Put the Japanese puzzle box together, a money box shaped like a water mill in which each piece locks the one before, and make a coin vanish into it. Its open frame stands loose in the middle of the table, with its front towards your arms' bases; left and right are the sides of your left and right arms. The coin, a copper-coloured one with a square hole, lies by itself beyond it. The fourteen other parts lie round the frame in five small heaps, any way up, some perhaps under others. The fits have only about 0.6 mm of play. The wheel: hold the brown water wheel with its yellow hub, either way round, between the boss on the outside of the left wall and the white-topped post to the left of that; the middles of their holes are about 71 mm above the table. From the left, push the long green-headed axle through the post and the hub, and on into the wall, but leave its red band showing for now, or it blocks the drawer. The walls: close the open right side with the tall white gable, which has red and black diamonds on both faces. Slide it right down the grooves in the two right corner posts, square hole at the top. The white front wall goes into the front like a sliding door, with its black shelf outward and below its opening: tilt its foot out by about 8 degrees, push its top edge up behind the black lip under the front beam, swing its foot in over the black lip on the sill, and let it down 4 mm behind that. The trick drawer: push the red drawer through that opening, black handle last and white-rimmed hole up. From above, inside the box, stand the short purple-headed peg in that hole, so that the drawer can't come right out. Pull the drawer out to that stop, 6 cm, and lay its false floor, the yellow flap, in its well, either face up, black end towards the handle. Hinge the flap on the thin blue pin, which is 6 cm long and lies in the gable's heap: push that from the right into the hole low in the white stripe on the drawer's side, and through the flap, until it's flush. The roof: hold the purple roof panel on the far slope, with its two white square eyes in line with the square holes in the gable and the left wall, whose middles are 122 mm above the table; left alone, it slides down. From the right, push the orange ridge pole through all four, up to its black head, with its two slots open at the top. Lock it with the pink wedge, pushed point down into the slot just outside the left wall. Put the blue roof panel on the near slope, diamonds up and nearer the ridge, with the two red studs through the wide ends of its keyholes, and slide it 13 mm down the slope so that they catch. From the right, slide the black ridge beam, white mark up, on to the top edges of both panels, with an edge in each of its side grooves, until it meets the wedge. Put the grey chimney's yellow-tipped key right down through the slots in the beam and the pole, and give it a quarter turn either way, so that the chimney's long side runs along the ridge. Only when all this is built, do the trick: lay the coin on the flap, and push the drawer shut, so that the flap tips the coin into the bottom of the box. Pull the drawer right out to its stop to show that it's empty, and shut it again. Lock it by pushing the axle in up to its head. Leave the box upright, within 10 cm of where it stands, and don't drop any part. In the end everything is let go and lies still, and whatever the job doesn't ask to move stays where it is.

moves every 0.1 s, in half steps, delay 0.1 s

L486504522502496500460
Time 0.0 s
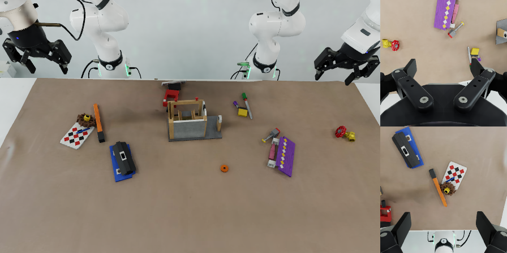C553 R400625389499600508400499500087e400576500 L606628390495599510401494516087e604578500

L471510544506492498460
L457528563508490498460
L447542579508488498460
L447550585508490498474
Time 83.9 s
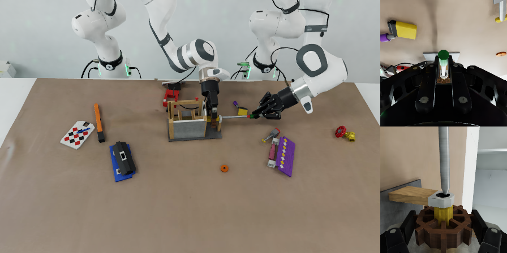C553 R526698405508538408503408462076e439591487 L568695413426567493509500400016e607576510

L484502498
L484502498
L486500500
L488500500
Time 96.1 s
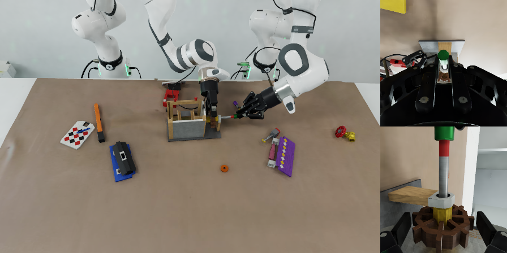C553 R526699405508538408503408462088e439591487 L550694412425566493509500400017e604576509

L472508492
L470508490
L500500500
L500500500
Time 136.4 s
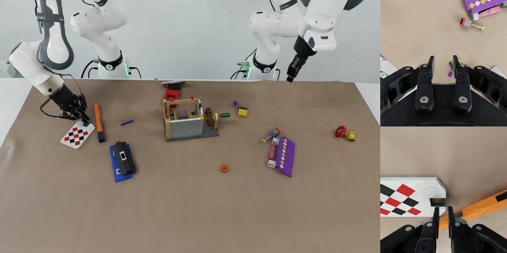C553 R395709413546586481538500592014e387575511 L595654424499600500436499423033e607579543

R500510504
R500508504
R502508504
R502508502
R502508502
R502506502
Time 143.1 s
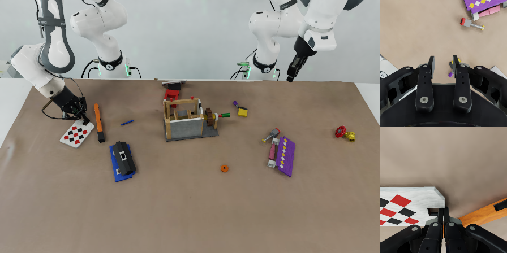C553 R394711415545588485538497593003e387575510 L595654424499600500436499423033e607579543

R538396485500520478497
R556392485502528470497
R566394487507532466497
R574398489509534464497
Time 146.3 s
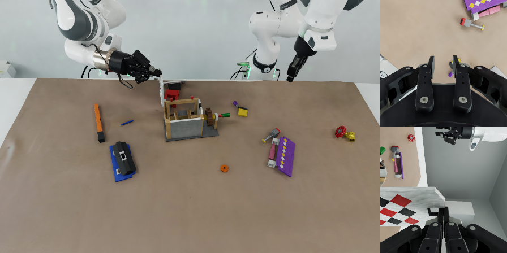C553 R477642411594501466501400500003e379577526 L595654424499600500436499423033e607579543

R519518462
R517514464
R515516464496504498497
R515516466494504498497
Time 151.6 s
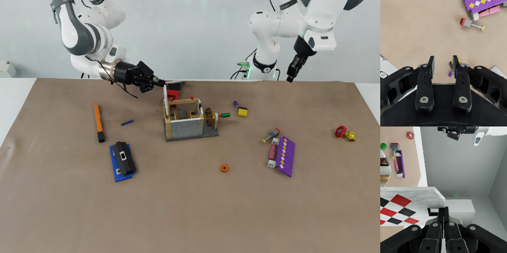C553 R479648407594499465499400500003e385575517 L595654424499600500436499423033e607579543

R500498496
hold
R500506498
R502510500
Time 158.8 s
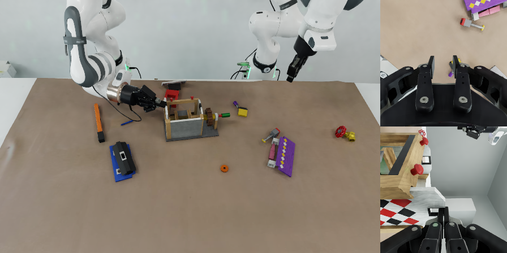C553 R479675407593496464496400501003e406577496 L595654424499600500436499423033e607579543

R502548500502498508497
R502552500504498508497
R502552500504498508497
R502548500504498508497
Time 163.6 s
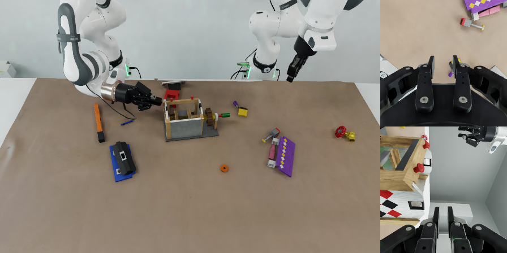C553 R474672411596500472502400509014e400576500 L595654424499600500436499423033e607579543

R495492568476468532500
R499504572474466532510
R499512570472464532510
R499518570470464530509
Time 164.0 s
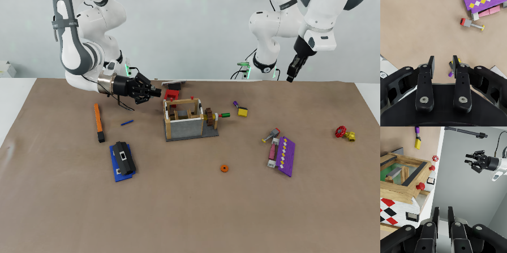C553 R474671421599512488514404523024e394575507 L595654424499600500436499423033e607579543

R499520568470462528500
R499522568470462528500
R499526566470460526500
R499528564470458524500
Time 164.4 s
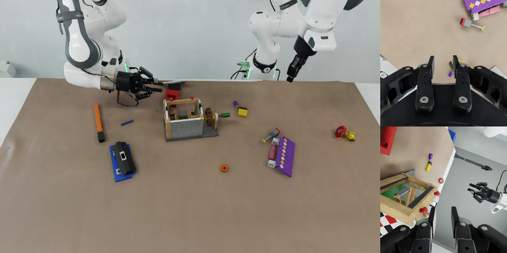C553 R475675432597524506519410540024e392575510 L595654424499600500436499423033e607579543

R499530562470458524500
R497534560470456522500
R497536560472454520500
R499540560472454518500
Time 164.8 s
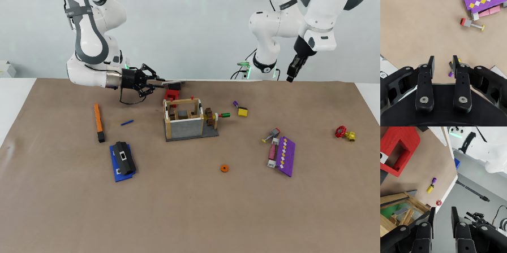C553 R476679442591535523517419556024e392575511 L595654424499600500436499423033e607579543

R499542560474452518500
R501548560476450516500
R503552558476448514500
R503556554478446512500
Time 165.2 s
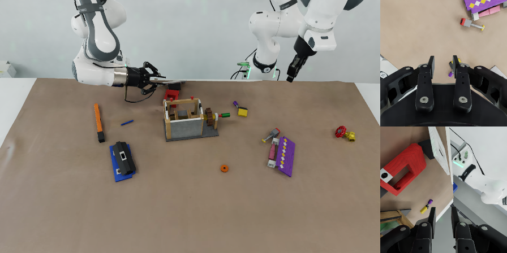C553 R476684452581545537507429570024e394574511 L595654424499600500436499423033e607579543

R503562552480444512500
R505566544486448510500
R509564536490456510500
R510560528492464508500
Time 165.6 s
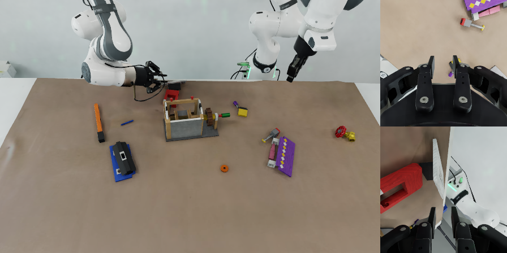C553 R477691460569552550492436576024e397575508 L595654424499600500436499423033e607579543

R504546518496474508500
R506538512498482506500
R506530508498488504500
R508526508498490504500
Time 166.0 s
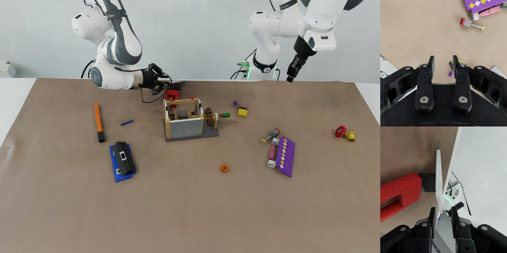C553 R478695463564554555487437577024e402575505 L595654424499600500436499423033e607579543

R510526508500494504500
R512528508500494504500
R514530506
R514532506
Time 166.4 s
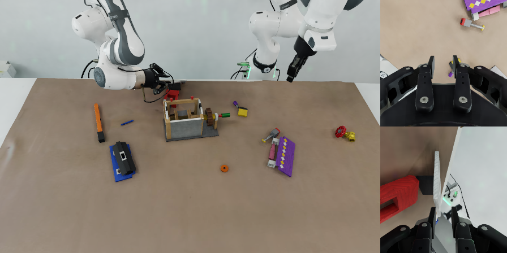C553 R479696465562554557485437576024e403575504 L595654424499600500436499423033e607579543

R512530502
R510526498
R508524496
R508522494
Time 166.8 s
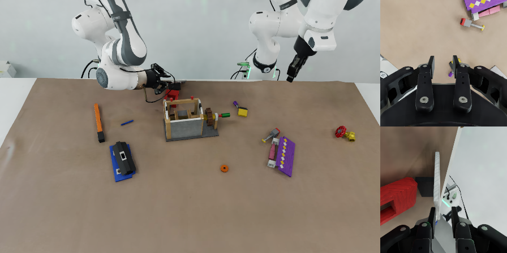C553 R480697466562554557485437576024e403575504 L595654424499600500436499423033e607579543

R508522494
R508522494
R506520496
R504514494
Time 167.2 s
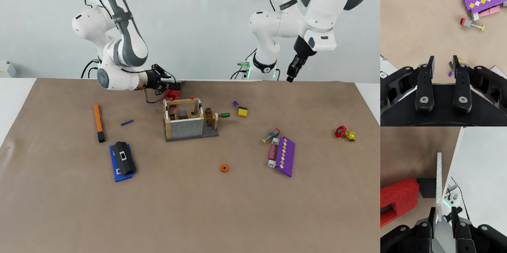C553 R481699466561555557485437576024e405576503 L595654424499600500436499423033e607579543

R500506492
R500500492
R498496494
R498494500
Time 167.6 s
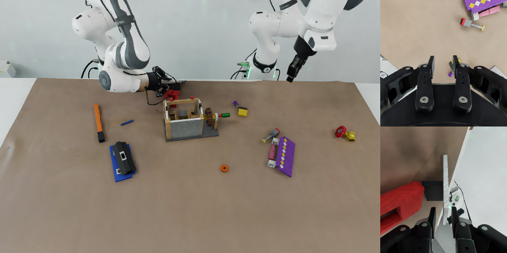C553 R481700465561555557485437576024e406576501 L595654424499600500436499423033e607579543

R500494504
R500494504
R500494506
R500494504
R500494504
R500494504
R498494504
R498494502
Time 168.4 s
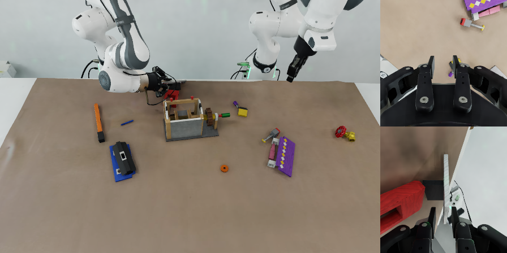C553 R481700465561555557485437576024e406576501 L595654424499600500436499423033e607579543

R498496502
R498496502
R498496502
R498496502
R498496500
R498496502
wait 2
R496500502
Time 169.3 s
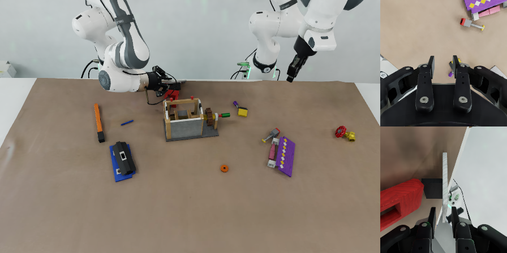C553 R481699465561555557485437576024e406576502 L595654424499600500436499423033e607579543

R496502502
R496502502
R500504506500502502500
R502506510
R504504508
R504504504
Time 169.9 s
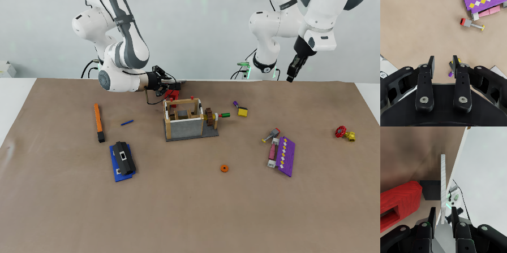C553 R480700466561554557485437576024e406576502 L595654424499600500436499423033e607579543

R506504500
R506504498
R506504498
R506504498
R506504498
R506504500
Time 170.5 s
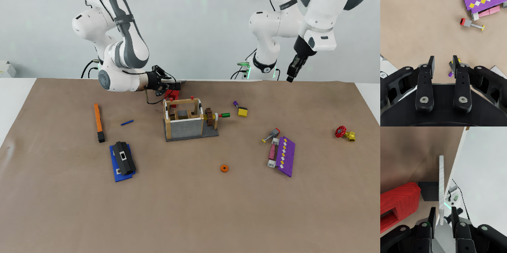C553 R481700466561555557485437576024e405576502 L595654424499600500436499423033e607579543

R506502500
hold
hold
R504502502
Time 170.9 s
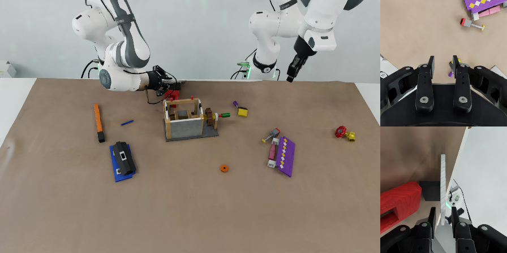C553 R481700466561555556486438577024e405576502 L595654424499600500436499423033e607579543

R506506506
R510508508
R510510510
R508508508
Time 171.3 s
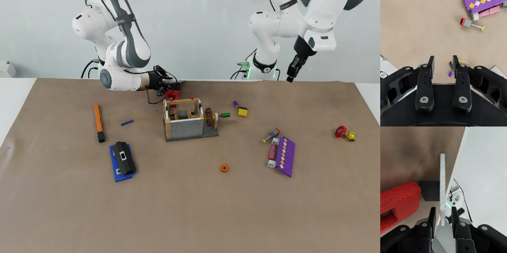C553 R482701467562555556486437577024e406576503 L595654424499600500436499423033e607579543

R506508504
R504506502
R502504500
R502504500
R502504500
R502504500
R502504500
R500504498
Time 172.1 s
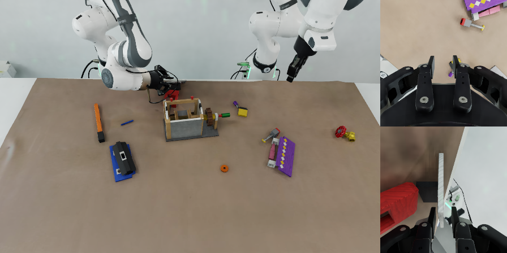C553 R483701468562555556486437577024e406576503 L595654424499600500436499423033e607579543

R500504498
R500504498
R500504498
R500504498
R498504498
R498504498
R498504498
R500504498
R500504498
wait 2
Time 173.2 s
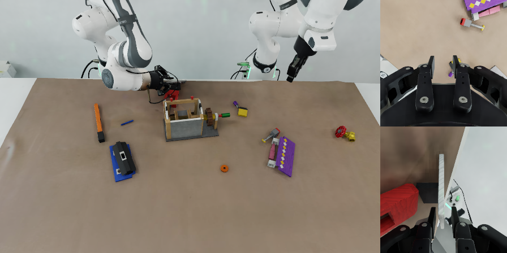C553 R483702468561555556487437576024e406576502 L595654424499600500436499423033e607579543

hold
hold
hold
hold
hold
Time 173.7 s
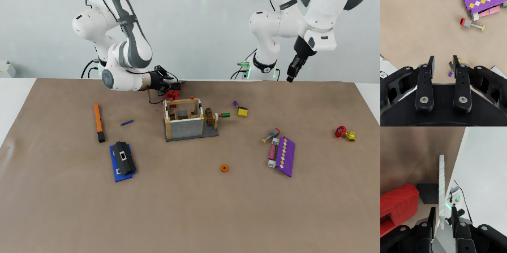C553 R483702468561555556486437577024e406576502 L595654424499600500436499423033e607579543

R500498498500500498476
R500500498500502498476
R500500500500502500478
R500500500500500500494
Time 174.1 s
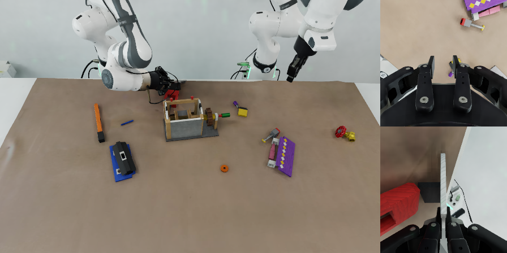C553 R483702468562555556486437577007e406576502 L595654424499600500436499423033e607579543

R500500502500500500494
R500500502500500500494
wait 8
R500488500 L478478498504502502500
R500476500 L458458493508506502500
R500452500 L422432487514510506500
R500428498 L390418478518514510500
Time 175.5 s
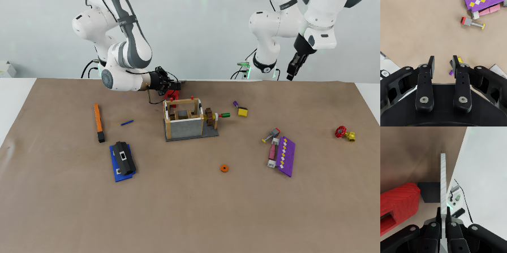C553 R483701467562555556486438577007e405576503 L592650424500600502435502424033e606578541

R504412492492500494494 L378428474520514512500
R504406486486498490494 L380442472520512510500
R504408482480496488494 L388456472520510510500
R498428488484496492494 L414470479514506508500
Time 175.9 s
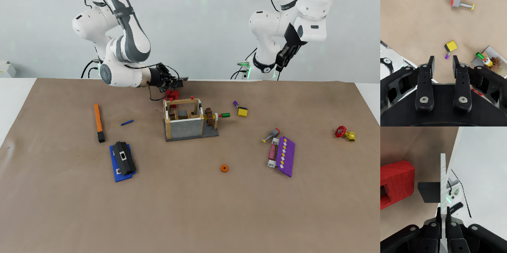C553 R486692465565554553483443580007e401575507 L577639422497599511429506430033e604576531

R498434482480494492494 L416474481514506508500
R502438476476494490494 L410474485514504510500
R507434466470492486494 L398470486514506512500
R502446472474494490494 L414474489512504510500
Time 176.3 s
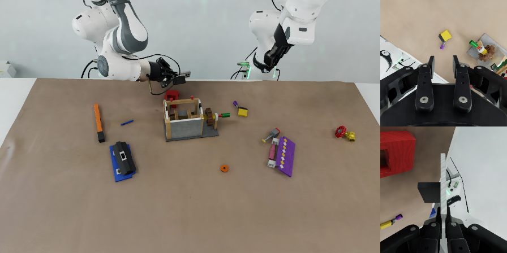C553 R488684461568554549477452585007e397574511 L566636419494598518426508434033e602576521

R504440470474494490494 L410478487512504508500
R506436468472494488494 L404482486514504510500
R509428462468494486494 L394482486514506510500
R504438470474496490494 L412486489512504508500
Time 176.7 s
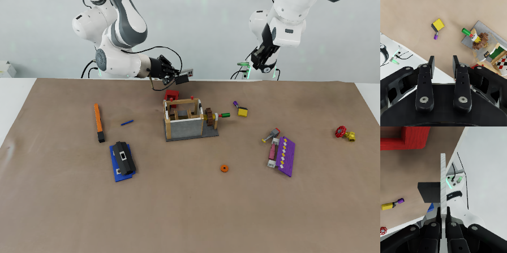C553 R491677456571555544472464589007e395574513 L555634417492597523423509437033e599576513

R506434468472496490494 L408490487512506508540
R511432466470496488494 L404490486514506510540
R513426460466494485494 L392490484516506512540
R508436468474496490494 L412492487512504510531
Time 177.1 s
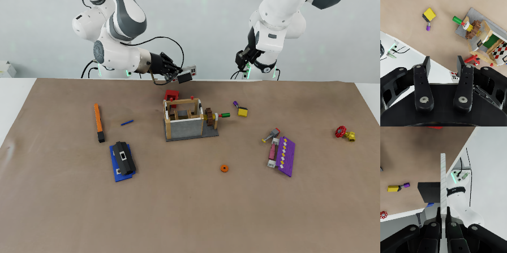C553 R494670451573556539468478592007e393574515 L543633415489595529420509441060e596578504

R511434466474496490494 L408496487514504510518
R513434462470496488494 L404498486514506510505
R517428456466496485494 L392498488516506512500
R512438468474498490494 L412498489512504508500
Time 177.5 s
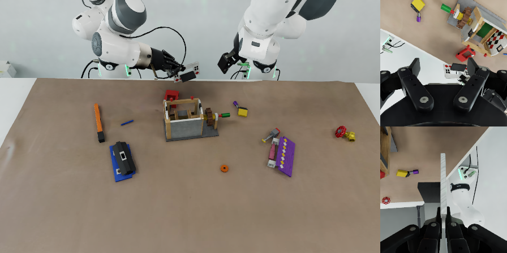C553 R497662445576556534464492593007e392574516 L532634413487593535417509445078e592581494

R517432462470498488494 L414502489514506508500
R521426456464496485494 L414504491514506510500
R521430458466496485494 L422500493512504510500
R525426452462496485494 L442498495510502508500
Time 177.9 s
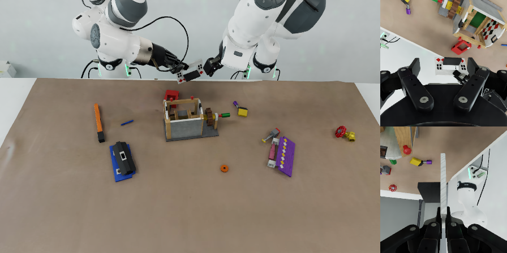C553 R500655438578556527462508592007e392574516 L522636411485590541414509449078e588585486

R525430450460496485494 L460494499506500504500
R521440458466496487494 L474488504
R521448460466496489494 L478486508
R519458462468496490494 L478486510
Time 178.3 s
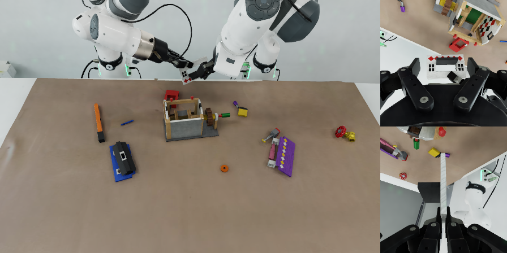C553 R504648432581555520461526588007e392574516 L520637410485589543413509451078e586588482

R519464462468496492494 L478488510
R515470466474498494494 L482492510
R514476468476498494494 L488496506
R512482470478498494494 L496500502
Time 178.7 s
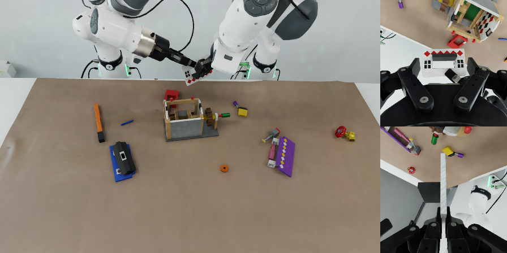C553 R506644428583555514460540583007e392574516 L517635411484589544414509450078e586588482

R512486470480498496494
R512490470480500496494
R514488470480500496494
R514488470480500496494
